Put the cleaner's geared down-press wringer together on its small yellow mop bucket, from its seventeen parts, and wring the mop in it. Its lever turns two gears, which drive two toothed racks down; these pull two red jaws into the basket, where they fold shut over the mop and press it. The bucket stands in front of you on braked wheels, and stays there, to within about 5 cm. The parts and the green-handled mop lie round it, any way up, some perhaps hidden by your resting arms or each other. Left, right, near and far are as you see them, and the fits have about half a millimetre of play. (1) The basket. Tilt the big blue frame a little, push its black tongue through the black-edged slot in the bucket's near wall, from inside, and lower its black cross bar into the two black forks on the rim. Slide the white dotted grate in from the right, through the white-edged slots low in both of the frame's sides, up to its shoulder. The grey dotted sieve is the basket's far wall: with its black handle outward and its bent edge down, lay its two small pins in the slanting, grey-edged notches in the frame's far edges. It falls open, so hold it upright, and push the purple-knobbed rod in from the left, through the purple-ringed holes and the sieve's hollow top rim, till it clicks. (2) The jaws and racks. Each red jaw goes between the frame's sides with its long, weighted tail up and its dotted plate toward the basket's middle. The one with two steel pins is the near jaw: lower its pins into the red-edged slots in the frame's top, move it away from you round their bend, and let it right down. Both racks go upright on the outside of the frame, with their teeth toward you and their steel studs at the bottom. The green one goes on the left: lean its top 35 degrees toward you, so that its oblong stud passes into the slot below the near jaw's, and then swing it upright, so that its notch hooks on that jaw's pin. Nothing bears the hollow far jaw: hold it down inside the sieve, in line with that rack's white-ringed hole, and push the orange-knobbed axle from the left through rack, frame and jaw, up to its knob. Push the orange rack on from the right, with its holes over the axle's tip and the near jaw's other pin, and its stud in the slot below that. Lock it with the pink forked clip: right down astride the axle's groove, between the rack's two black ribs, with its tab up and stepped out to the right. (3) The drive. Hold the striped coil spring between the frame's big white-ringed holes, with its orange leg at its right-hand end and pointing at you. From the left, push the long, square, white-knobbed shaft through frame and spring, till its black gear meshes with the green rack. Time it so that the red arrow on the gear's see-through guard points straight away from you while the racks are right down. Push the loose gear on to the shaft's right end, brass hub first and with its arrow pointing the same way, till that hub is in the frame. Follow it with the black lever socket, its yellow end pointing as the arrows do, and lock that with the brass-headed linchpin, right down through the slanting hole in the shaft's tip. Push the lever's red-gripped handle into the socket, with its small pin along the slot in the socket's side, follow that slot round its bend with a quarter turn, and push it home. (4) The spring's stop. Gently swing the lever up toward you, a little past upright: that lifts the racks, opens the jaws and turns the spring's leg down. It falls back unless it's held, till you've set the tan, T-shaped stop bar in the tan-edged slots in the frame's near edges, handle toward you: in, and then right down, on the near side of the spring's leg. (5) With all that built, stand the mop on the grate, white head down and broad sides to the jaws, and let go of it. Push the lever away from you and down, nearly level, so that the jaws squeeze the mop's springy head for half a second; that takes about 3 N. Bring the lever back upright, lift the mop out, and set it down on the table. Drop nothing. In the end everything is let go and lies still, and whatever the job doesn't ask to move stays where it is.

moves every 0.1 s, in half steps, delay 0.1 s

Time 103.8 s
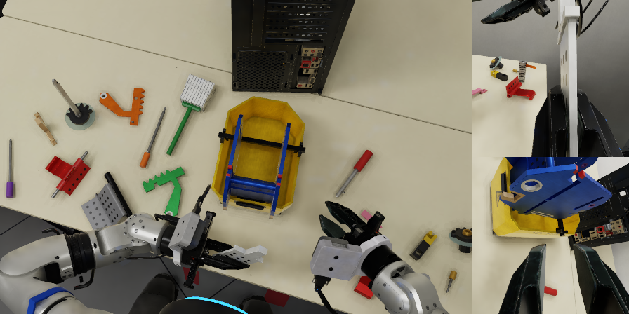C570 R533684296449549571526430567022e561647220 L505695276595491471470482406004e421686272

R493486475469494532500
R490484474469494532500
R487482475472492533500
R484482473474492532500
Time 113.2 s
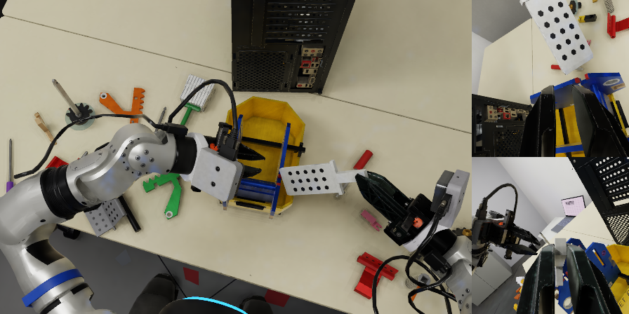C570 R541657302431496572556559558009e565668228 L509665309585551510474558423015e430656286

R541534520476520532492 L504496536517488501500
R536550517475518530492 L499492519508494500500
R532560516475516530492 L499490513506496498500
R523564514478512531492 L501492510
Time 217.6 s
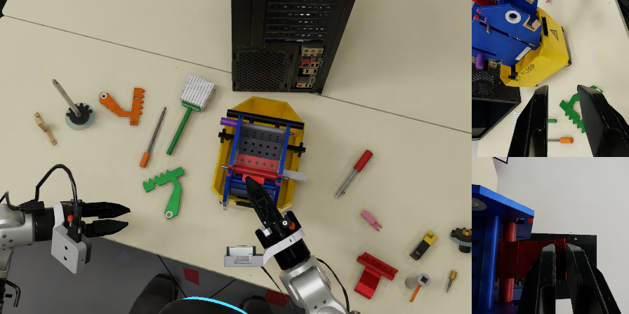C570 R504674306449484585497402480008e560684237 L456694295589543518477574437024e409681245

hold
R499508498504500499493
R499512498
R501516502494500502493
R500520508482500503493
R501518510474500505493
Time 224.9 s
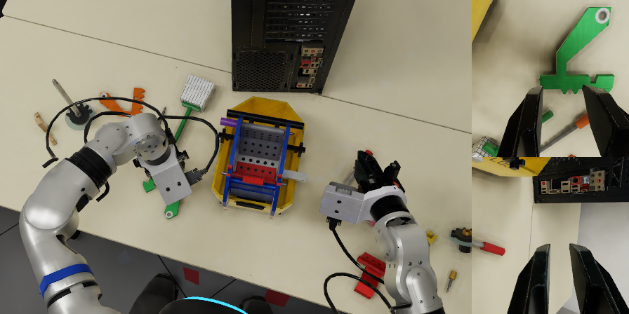C570 R549688319482549585505414550016e564673234 L469722320512599493411508455033e435668290

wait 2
L501518498
L501532496
L501538496498500501500
L499530496
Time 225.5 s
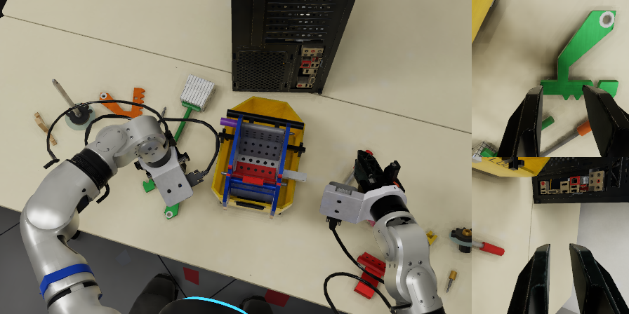C570 R549688319482548586505413550016e564673234 L470725320513599493412509454033e435669290

L499524498
L499522498
L499524498
L499524498
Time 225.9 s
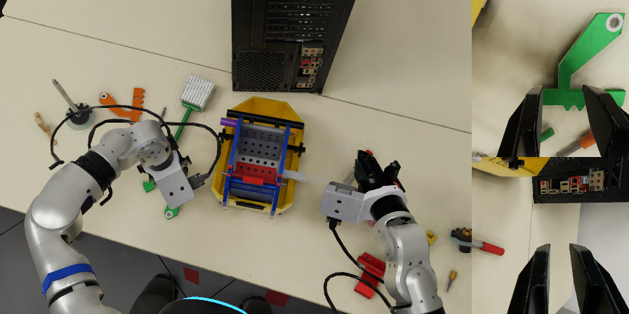C570 R549688319482548586505414550016e564673234 L470729320514599493412509454033e436671290

L499518496
L499518496
L499520496
L498516499
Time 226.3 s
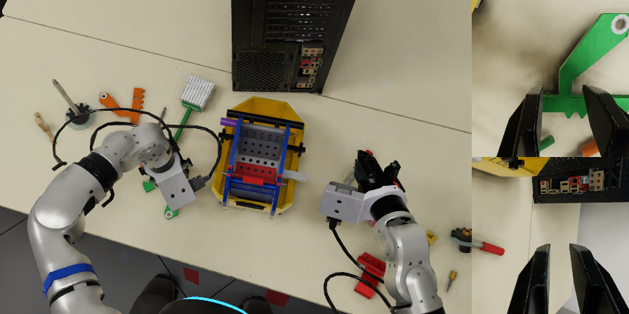C570 R549688319482548586505414550016e564673234 L471731319514599493412509454033e437672290

L498510499
L498508499501502502468
L499506496501502502468
L499506496499502502483
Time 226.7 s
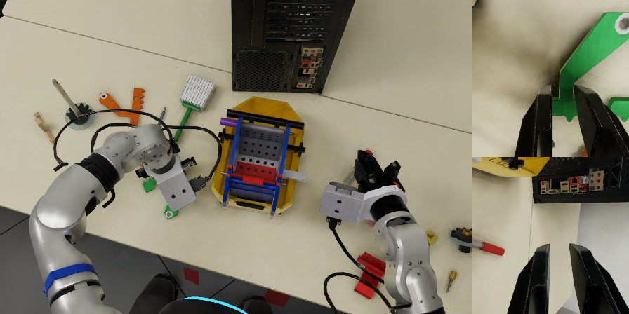C570 R549688319482548586505414550016e564673234 L471732320514599493412509454014e437672290

L497506497499502502491
L497506497499502502491
L499506496499502502491
L499506496
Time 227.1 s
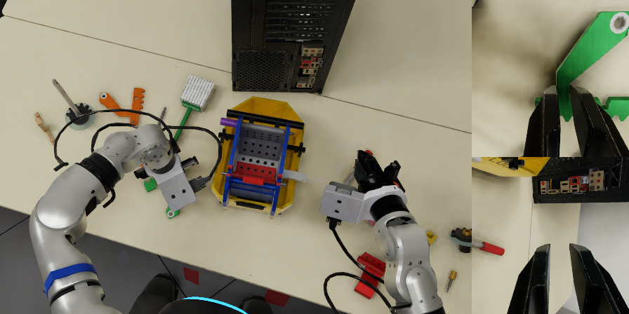C570 R549688319482548586505414550016e564673234 L471732320513599493412509454011e437672290

L497504497
L497504497
L499506496
L499506496
L497506497
L499504496
L497504497
L497506497
L497506497
L499504496
L499504496
L497506497
L497476497
L499446496
L507428488491490492491
L524420481483480478491
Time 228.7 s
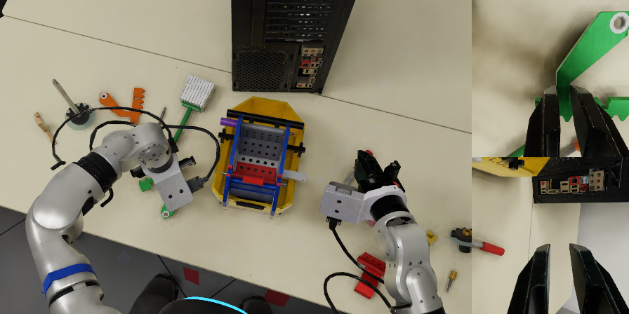C570 R549688319482548586505414550016e564673234 L469728319510599492411505454011e436671290

L527432471476474474491
L529438469473472470491
L529444469473472470491
L528448467473470470491
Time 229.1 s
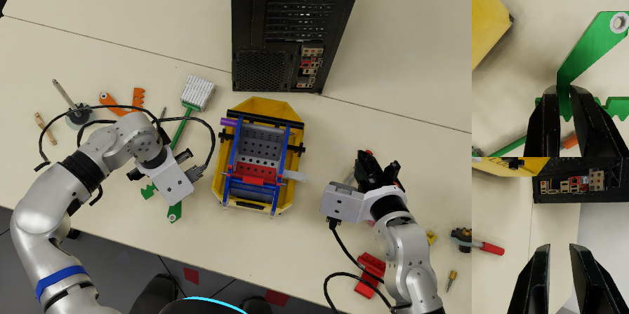C570 R549688319482548586505414550016e564673234 L472718314524595481420508440011e432667288

L529450469471470471491
L527450470471470471491e482476487
L528450473471472471491e482476487
L523454473470470473491
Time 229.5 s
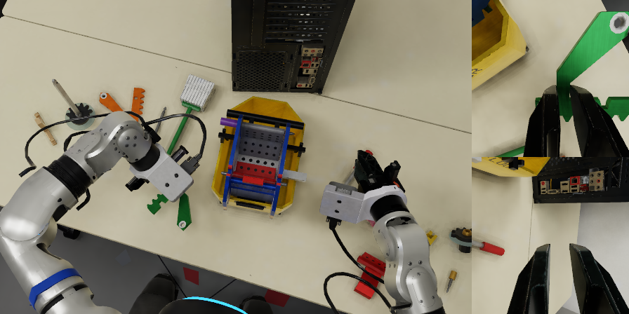C570 R549688319482548586505414550016e564673234 L475711309542586472434508426011e428665286

L524458474468470474491
L523456479468470474491
L525456485470470473491
L524456489470470475491
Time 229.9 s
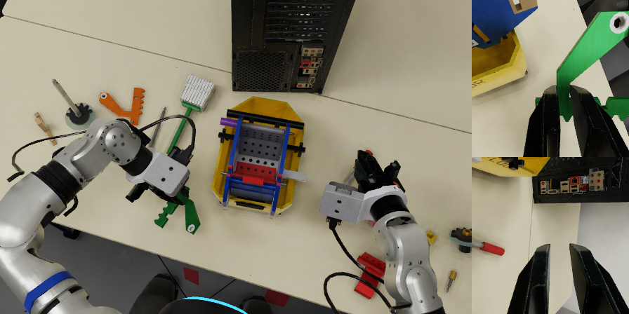C570 R549688319482548586505414550016e564673234 L478706304558574465449500414011e425663283

L521458494468470476491
L520458496468472476491
L518458499468472476491
L517460501466472476491
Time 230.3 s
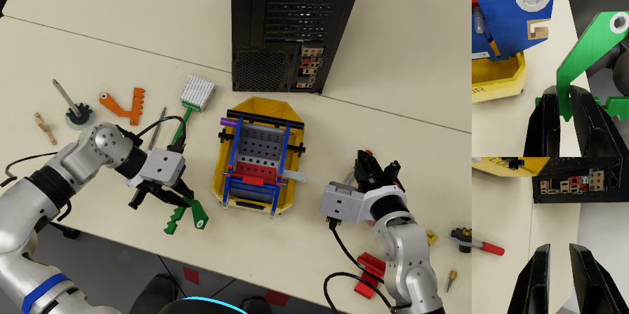C570 R549688319482548586505414550016e564673234 L481701302572559463463487408011e423663281

L518462505466472476491
L517464508467472478491
L514466513467472478491
L515466515465472479491
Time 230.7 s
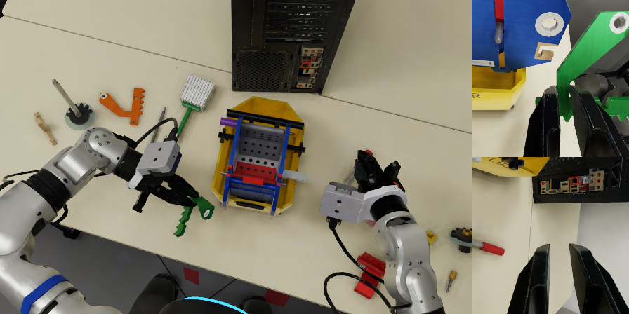C570 R549688319482548586505414550016e564673234 L483697302583543465476471407011e422664281

L516470518464474477491
L517472522464474477491
L515474525464476477491
L514476527464476477491
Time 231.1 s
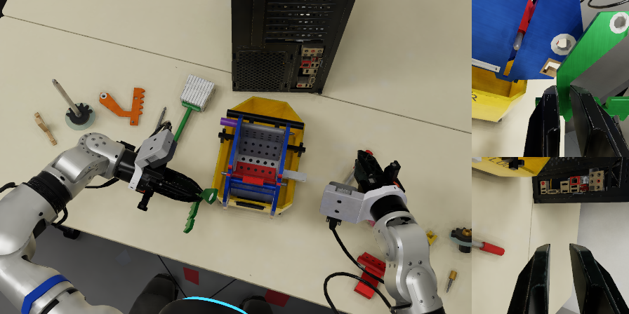C570 R549688319482548586505414550016e564673234 L486695304591527470486452413011e422666281

L515478531462478477491
L514482534462478475491
L512484536462478475491
L510486537462476477491
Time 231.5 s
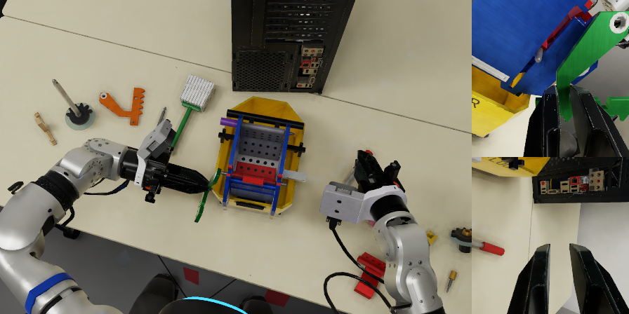C570 R549688319482548586505414550016e564673234 L488695308597511477490434425011e424670282

L513486538464478477491
L513492538464478477491e513544501
L508490529476484482491e507540496
L502490520492490488491
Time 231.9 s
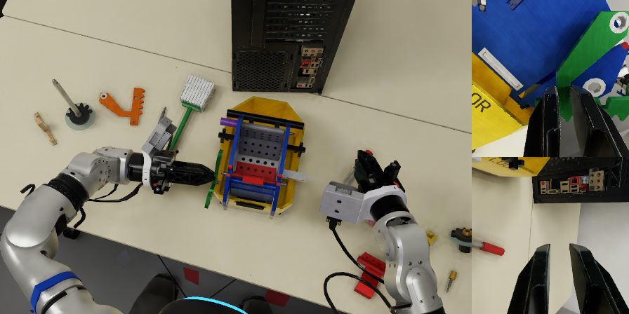C570 R549688319482548586505414550016e564673234 L491696313599496489490419442011e426676283

L501492512505496495491
L502502508
L502502506
L502502506e507524496
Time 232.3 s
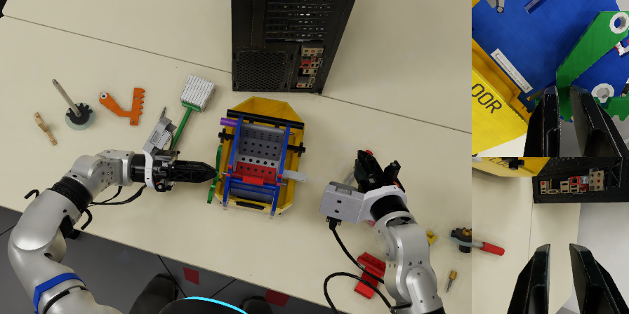C570 R549688319482548586505414550016e564673234 L491698314599494492490418444011e427680283

L501504504501498496491e507526494
L502500508
L500492508
L499492504
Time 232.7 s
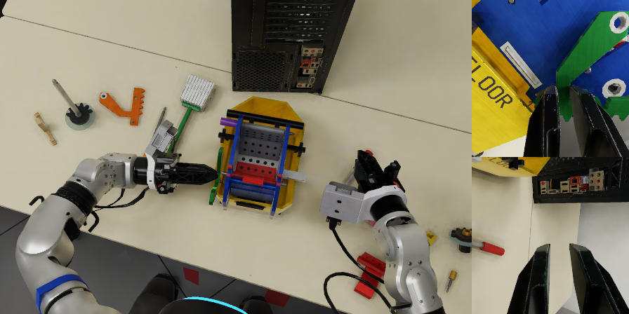C570 R549688319482548586505414550016e564673234 L492701314599493492490418444011e428683282

L499488504
L499486504
L499486504
L499486504
L499488504
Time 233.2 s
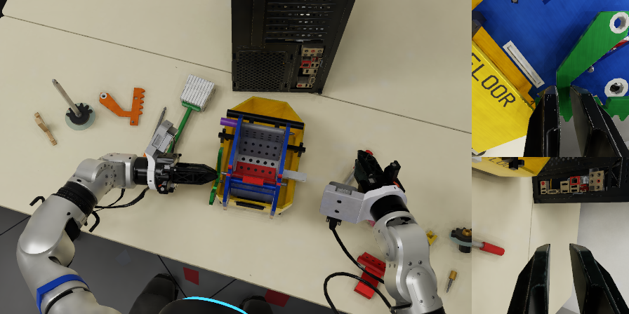C570 R549688319482548586505414550016e564673234 L492701315599493493490418444011e429684282

L501490504
L501494502
hold
hold
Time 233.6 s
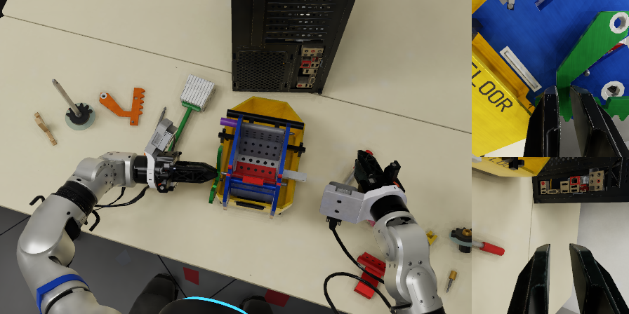C570 R549688319482548586505414550016e564673234 L492700315599492493489418443011e429683282

hold
L505498496
L511500495
L511500495
L507502496
L503504497
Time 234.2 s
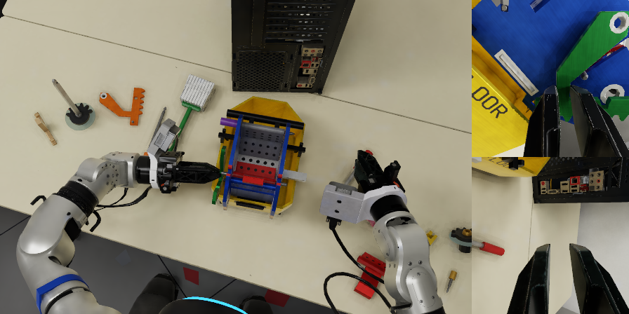C570 R549688319482548586505414550016e564673234 L493699314599492492489419443011e429683282

L504504499
L508504498
L510504497
L512502497e505518495
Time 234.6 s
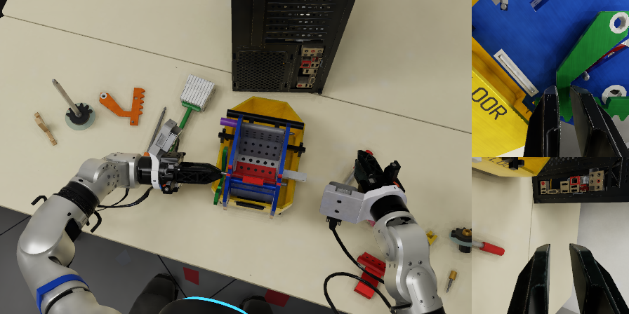C570 R549688319482548586505414550016e564673234 L494699314599492493489419443011e429684282

L512502497e507520494
L511504495
L510504493
L510504491
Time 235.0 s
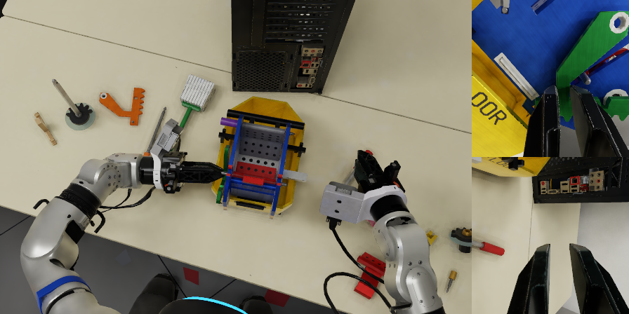C570 R549688319482548586505414550016e564673234 L495699315600492494490419443011e429686281

L510504491
L510504491
L510504491
L510504491
L510504491
L510504491
L510504491
L510504491
L510504491
L510504491
L510504491
L510504491
L510504491
L507504494
L505504496
L503504497
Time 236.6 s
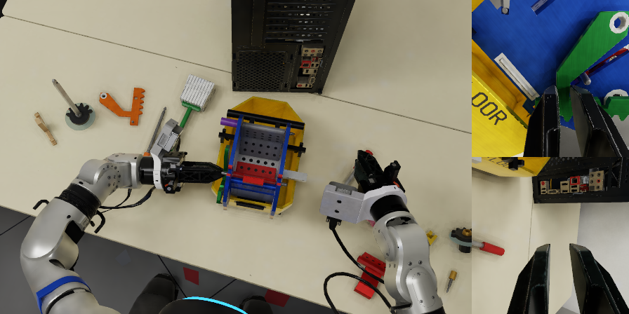C570 R549688319482548586505414550016e564673234 L495699315600492494490419443011e429686281

L502504499
L501504498
L501504498
L503504495
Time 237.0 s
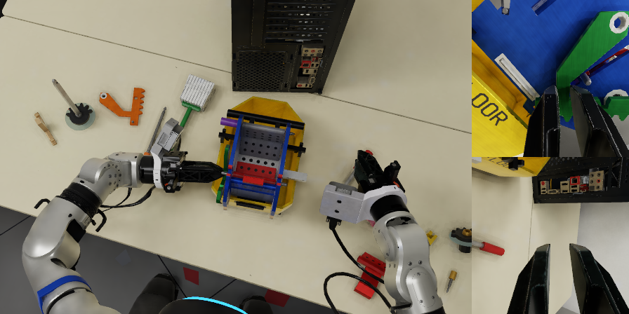C570 R549688319482548586505414550016e564673234 L495699315599492494489419443011e429686281

L503504495
L502504493
L502504493
L502504491
L502504491
L504502493e503512495
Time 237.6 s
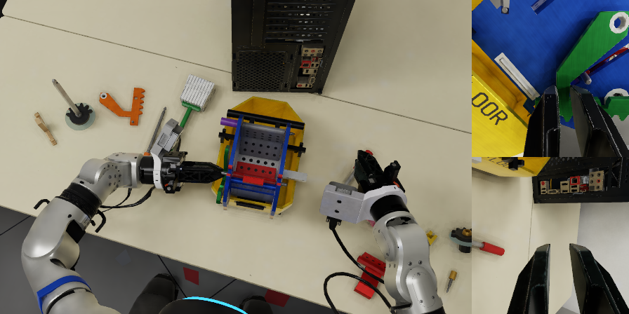C570 R549688319482548586505414550016e564673234 L495699315599492494490419442011e429686281

L507500496e505512496
L509500495
L510500497
L510500497
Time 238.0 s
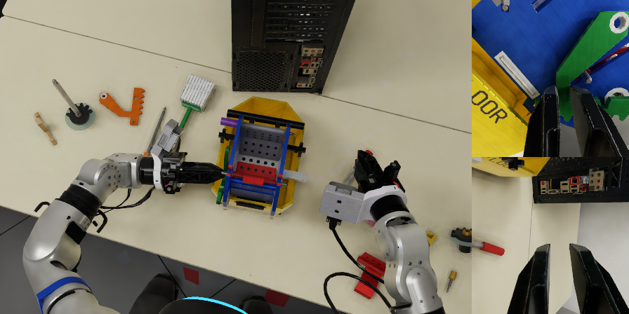C570 R549688319482548586505414550016e564673234 L495699315600493494490419443011e429687281

L510500497
L510500497
L510500497
L508500498
L508500498
L509500495
L509500495
L509500495
L509500495
L509500495
L509500495
L509500495
L509500495
L509500495
L507500496
L505500496
L503500497
L501500496
L501500498
hold
L502500499
hold
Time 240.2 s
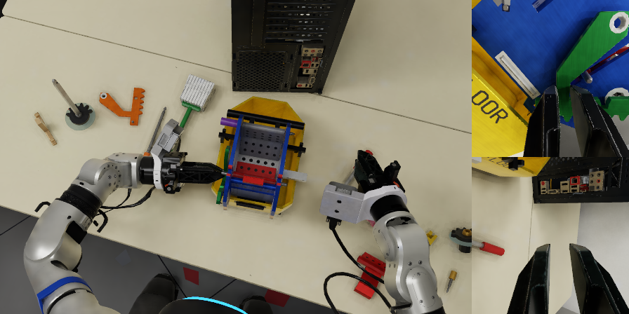C570 R549688319482548586505414550016e564673234 L495700315599492493490419443011e430687281

L502500501
hold
L503500503
L503500503
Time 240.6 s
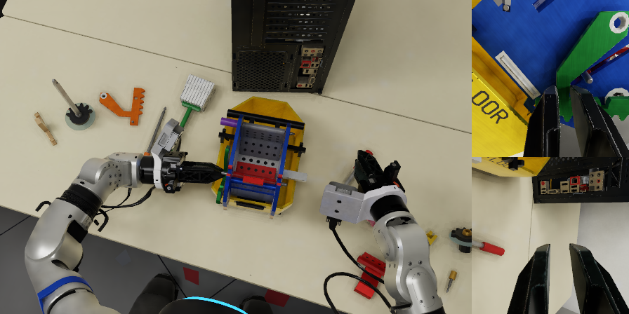C570 R549688319482548586505414550016e564673234 L495700315599492493490418443011e430687281

L504500501
L508500498
L510500497
L511500495
